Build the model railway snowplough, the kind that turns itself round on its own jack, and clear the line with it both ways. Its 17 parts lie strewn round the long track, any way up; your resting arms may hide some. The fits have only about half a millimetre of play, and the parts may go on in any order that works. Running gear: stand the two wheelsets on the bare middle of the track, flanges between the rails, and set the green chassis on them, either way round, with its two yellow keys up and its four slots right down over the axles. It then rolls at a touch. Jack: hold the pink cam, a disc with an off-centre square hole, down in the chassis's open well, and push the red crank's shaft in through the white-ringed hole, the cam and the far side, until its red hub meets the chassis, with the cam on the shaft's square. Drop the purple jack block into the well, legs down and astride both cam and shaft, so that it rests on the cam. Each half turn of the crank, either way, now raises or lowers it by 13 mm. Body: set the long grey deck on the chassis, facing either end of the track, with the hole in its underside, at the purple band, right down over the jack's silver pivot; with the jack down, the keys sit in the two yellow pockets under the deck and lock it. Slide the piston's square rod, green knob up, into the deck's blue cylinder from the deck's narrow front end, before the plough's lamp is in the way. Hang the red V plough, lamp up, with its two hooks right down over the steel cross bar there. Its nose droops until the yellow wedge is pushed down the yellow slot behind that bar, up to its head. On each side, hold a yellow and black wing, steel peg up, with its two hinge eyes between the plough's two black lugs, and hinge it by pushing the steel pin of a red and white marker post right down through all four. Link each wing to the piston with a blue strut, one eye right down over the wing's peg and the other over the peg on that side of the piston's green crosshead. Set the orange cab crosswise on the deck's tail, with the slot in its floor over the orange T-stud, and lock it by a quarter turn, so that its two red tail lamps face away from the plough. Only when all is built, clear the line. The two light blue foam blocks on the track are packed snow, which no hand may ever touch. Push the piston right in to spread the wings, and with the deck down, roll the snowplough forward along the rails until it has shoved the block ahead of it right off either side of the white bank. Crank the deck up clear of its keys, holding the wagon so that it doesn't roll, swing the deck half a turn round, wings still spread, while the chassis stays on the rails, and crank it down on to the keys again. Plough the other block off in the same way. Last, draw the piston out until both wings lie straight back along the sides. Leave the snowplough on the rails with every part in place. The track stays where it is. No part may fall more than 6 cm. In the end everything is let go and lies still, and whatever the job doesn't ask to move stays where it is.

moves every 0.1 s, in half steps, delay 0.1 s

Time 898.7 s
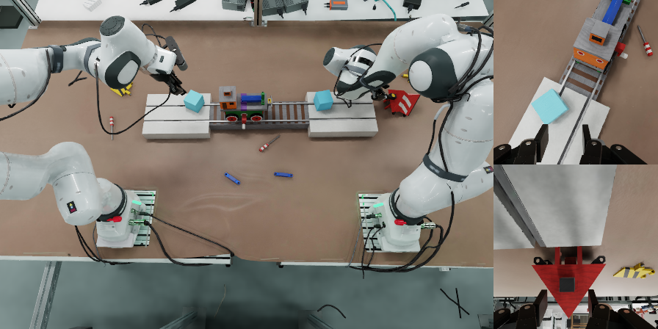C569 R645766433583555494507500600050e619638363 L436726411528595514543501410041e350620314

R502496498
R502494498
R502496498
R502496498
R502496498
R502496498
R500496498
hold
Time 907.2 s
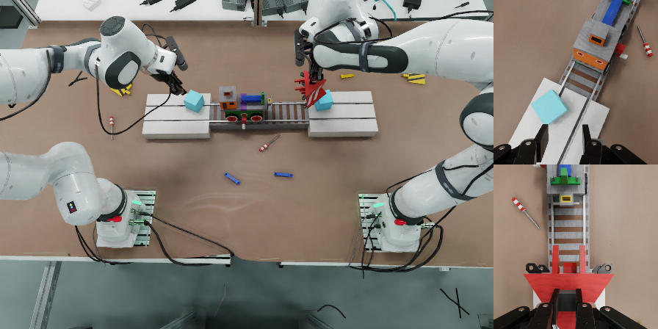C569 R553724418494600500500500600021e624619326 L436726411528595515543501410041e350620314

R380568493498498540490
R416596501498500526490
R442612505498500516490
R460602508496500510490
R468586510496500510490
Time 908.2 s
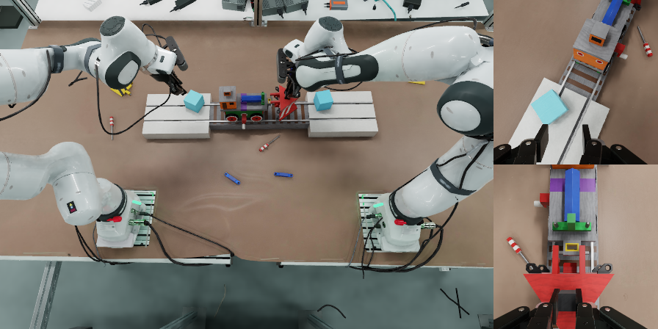C569 R534745416477597500498500600021e617623336 L436726411528595515543501410041e350620314

R484500506498500508490
R486502506
R490504506
R494504506
R494504506
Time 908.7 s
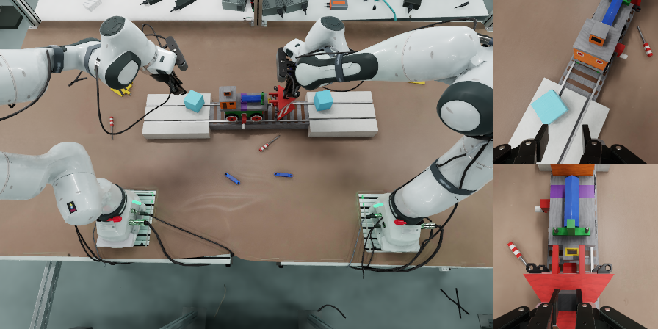C569 R533744416474597499499500600021e617623336 L436726411528595515543501410041e350620314

R496504506
R498502504
hold
hold
hold
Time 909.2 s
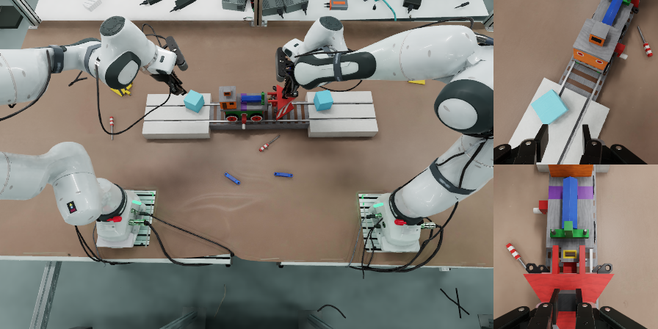C569 R532745417474596499498501600021e616624337 L436726411528595515543501410041e350620314

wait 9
R492504498
R480510498
R480510498
R482510500
R486510502
R488508504
R490508504
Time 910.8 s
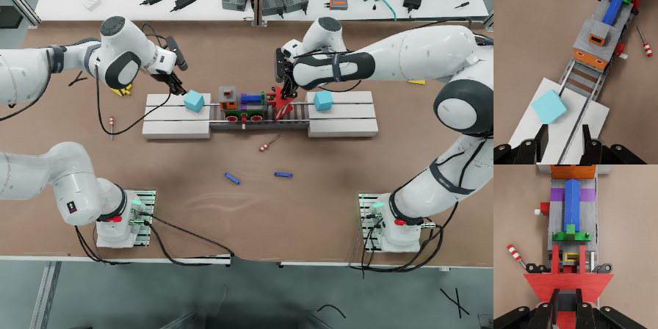C569 R531745416473596499498501600021e616624338 L436726411528595515543501410041e350620314

R492504502
R496502502
hold
hold
R506498500
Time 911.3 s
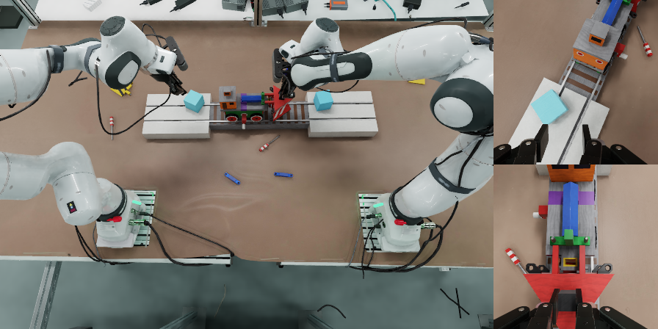C569 R529746416473596498498501600021e615625339 L436726411528595515543501410041e350620314

R506500500
R506500500
R506500500
R506500500
R506500500
R504498500
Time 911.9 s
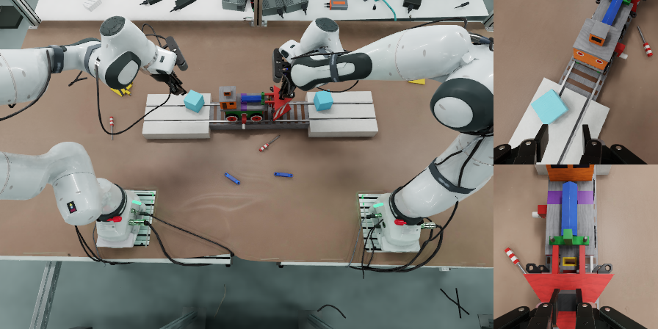C569 R529746417473596499498501600021e615624339 L436726411528595515543501410041e350620314

R504498498
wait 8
R504500496
R504500496
R504500496
R504500498
hold
hold
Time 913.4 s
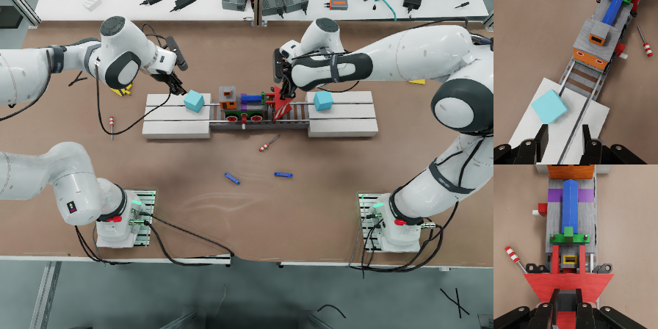C569 R530746416474597499498501600021e615624339 L436726411528595515543501410041e350620314

hold
hold
hold
hold
R496502502
R496502502
R496502502
R496502502
R496502502
R496502502
R496502502
R496502502
R496502502
R496502502
R496502502
R496502502
R496502502
R496502502
R496502502
R496502502
R498502502
R498502502
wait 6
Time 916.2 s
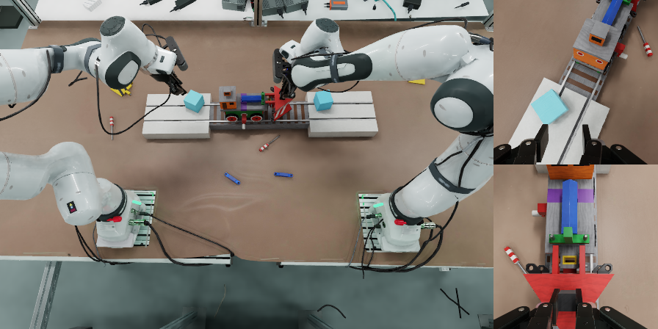C569 R530746417474596499498501600021e615624339 L436726411528595515543501410041e350620314

hold
R500502500
R500502498
R500504498
R500506500
R500508500
R500508500
R500510500
R500510500
R500510500
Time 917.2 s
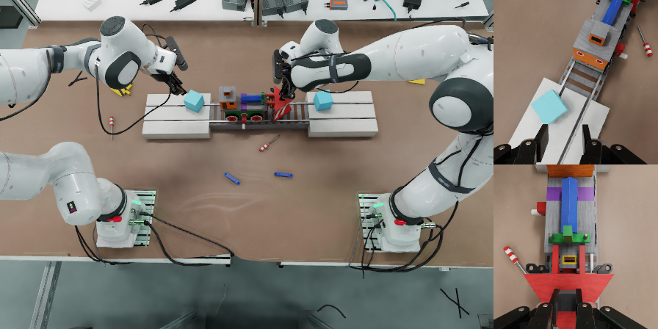C569 R530748417474597499499501600021e615625340 L436726411528595515543501410041e350620314

R500510500
R500508500
R500506500
R500506498
R500504498
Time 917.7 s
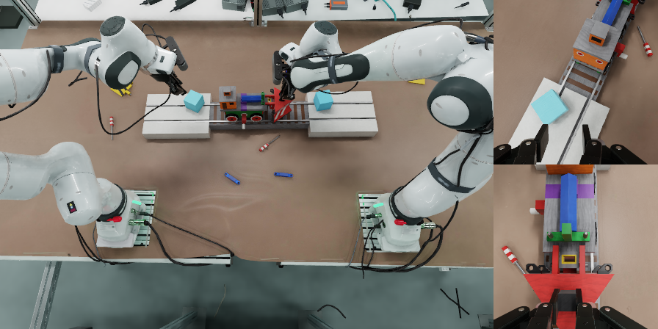C569 R530749417474597498499501600021e614625340 L436726411528595515543501410041e350620314

R500504498
R500504498
R500504498
R502506498
R502506498
R502506498
R502506498
R502506498
R502506498
R502506498
R504504498
